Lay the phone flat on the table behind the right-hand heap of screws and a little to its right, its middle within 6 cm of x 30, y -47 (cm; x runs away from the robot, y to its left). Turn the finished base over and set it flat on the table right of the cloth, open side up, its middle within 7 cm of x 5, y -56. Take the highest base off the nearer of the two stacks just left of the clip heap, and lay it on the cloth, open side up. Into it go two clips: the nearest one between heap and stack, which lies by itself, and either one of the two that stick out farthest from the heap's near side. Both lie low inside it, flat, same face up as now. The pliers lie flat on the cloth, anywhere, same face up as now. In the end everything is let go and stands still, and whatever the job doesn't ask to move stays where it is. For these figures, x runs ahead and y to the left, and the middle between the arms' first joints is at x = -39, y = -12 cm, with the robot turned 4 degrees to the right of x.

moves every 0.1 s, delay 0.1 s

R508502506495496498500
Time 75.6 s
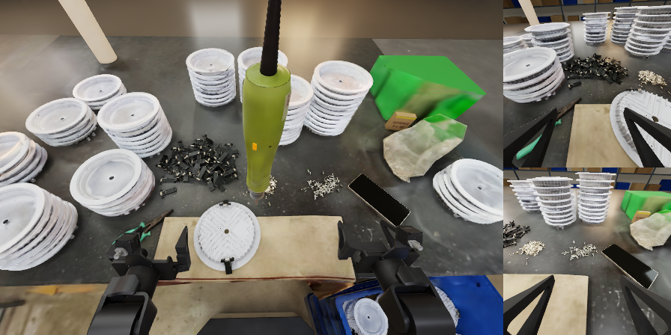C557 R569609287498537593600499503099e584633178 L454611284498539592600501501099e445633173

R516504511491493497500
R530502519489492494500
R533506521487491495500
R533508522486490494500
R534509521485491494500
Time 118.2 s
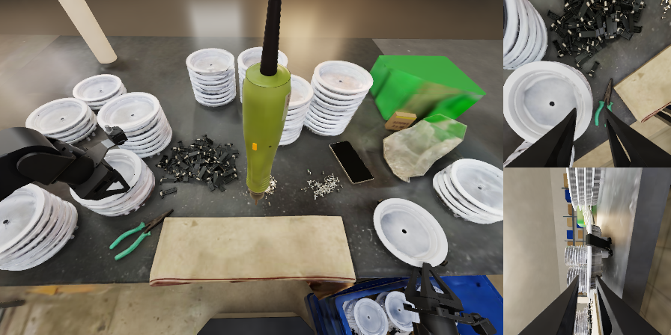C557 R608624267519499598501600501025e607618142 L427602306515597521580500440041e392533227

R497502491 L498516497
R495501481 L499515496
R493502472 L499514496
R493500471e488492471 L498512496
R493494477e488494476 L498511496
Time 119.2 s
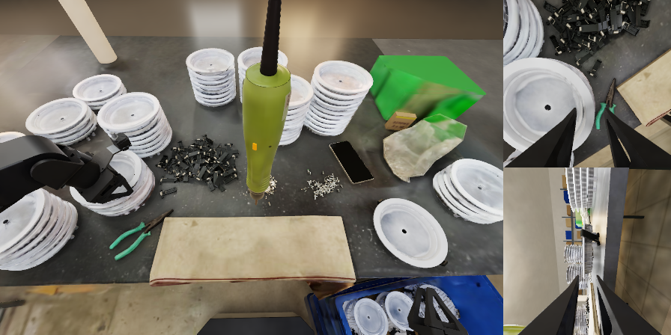C557 R606627254519500598500600500025e602615130 L427607306515597520580500440041e392535227

R496494489 L499503500
R496495488
R495495489 L500501500
R496494491
R496494494
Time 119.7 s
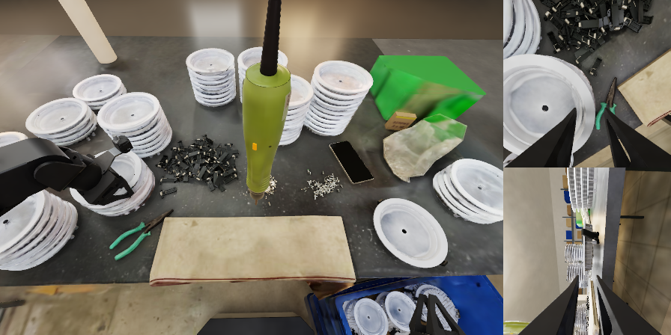C557 R605627251519500598501600500025e601614128 L426608306515597519580500440041e393536228

R497493496 L499500501
R497494497 L499500501501501500460
R497494497 L499500501501500499460
R497494497 L500500499500500499474
R498496497 L500500499500500499484
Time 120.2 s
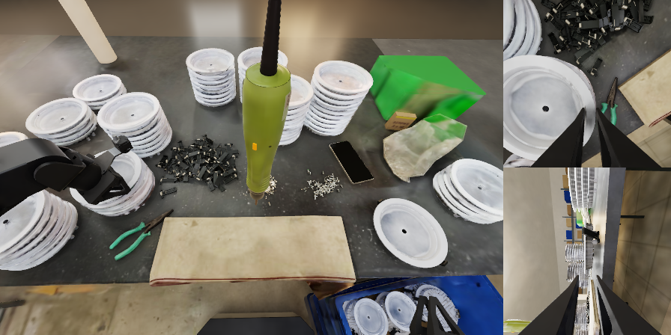C557 R604626250519500598501600500025e601613127 L426608306515597520579500439017e393536228

R499498498 L499500499500500500484
L499500499499500500484
hold
hold
hold
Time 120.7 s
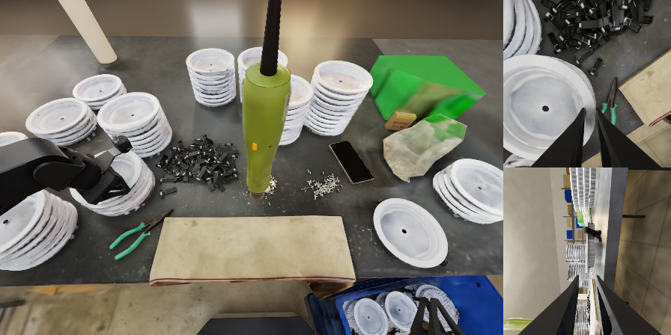C557 R604625249519499598501600501025e601613126 L426608306515597520579500439017e393536228

hold
L500490500
L500481500
L510471495
L520464490503500500490
L531469483505503500490
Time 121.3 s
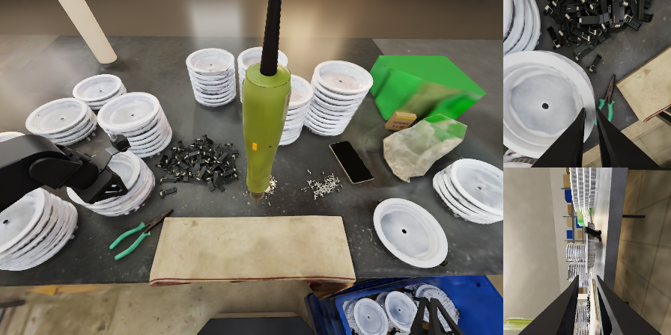C557 R604625249519499598501600500025e601613126 L426605304513598516581499442016e392535227

L538478480505504500490
L538488477503505500490
L537489476503505501490
L534489477504503501490
L534489477504504501490e498501498
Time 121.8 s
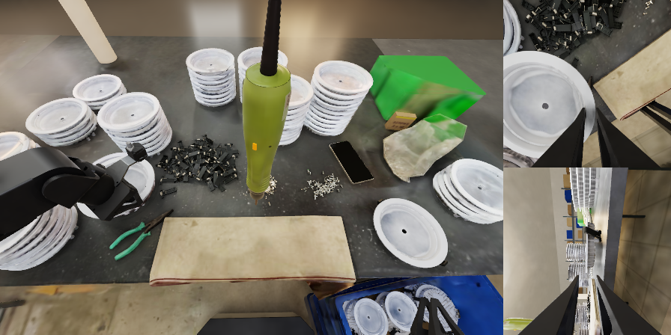C557 R604625249519499598501600500025e601613126 L441602294513598518582500442016e391533225

L534491477504504501490e500502501
L537493477504504500490
L538501473502505501490
L540504474502505501490
L540507475502506501490
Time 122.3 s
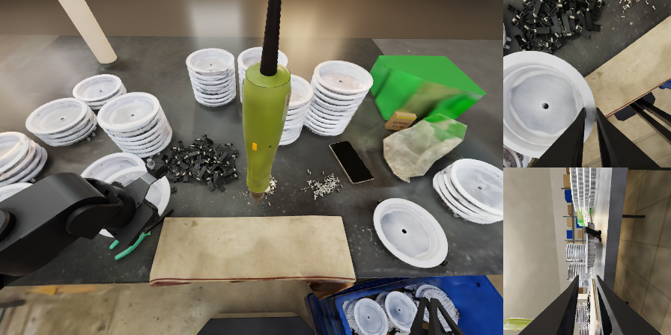C557 R604625249519499598501600500025e601613126 L454601285510597522583504444016e392534226

L538509474501506501490
L535512475501505500490
L535514476501505500490
L533515476501504500490
L534516475501505500490
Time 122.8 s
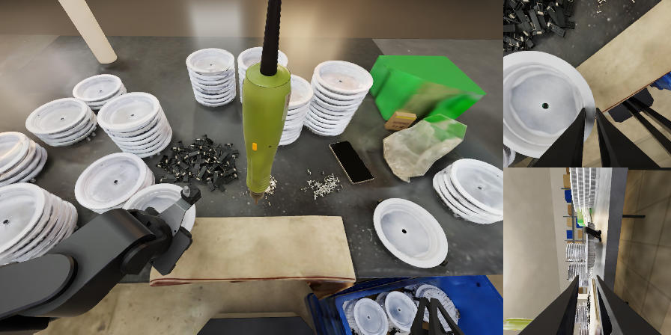C557 R604625249519499598501600500025e601613126 L469608276509597522582505443016e398539234

L533516475501505500490
L531514477501505499490e519521517
L522507484501505499490e512516510
L517508488500503499490
L514506494502502499490
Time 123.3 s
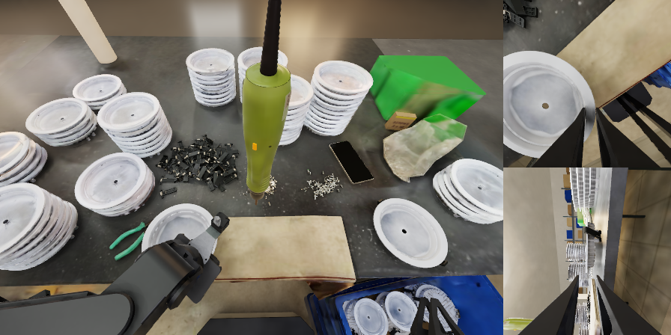C557 R604625249519499598501600500025e601613126 L479617267509597520581505441016e405547241

L515508493502503499490
L511509492501503499490
L510506493501503499490
L508503497502502499490
L507503498502502499490
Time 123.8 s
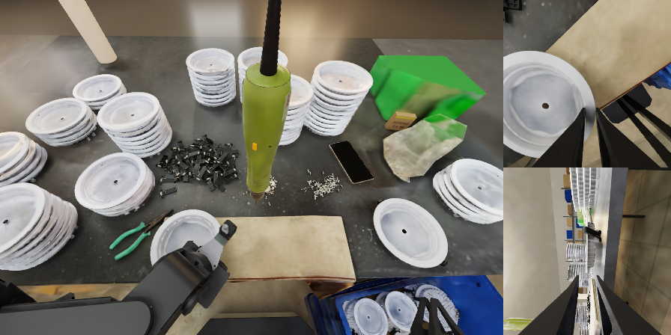C557 R604625249519499598501600500025e601613126 L483622265510597521581504441016e408551243

L505503499
L504504500
L504504501
L504502501
L503499502
